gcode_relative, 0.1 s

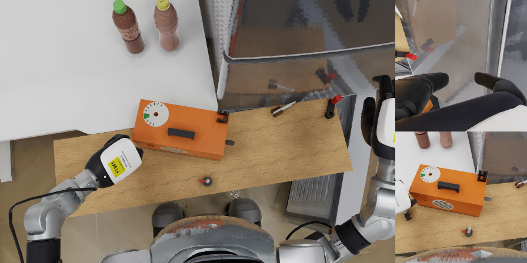R 318 -363 281, 80 -5 -60, 60 1 80, 38, tips -19 96 190, -19 147 198, -18 100 111, -38 101 108, -57 106 101. L 240 220 70, 29 9 -95, 44 -89 5, 33, tips 10 98 191, 12 147 196, 12 102 112, 31 108 109, 50 113 101. Camera 117 22 891, 21 -1 -98, -5 -100 0

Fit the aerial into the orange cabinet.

T1 G91 G1 X0.0 Y0.0 Z0.0 A0.0 B0.0 C0.0 S39.8
T2 G91 G1 X1.6 Y2.2 Z-5.6 A0.7 B-0.6 C-0.6 S39.5
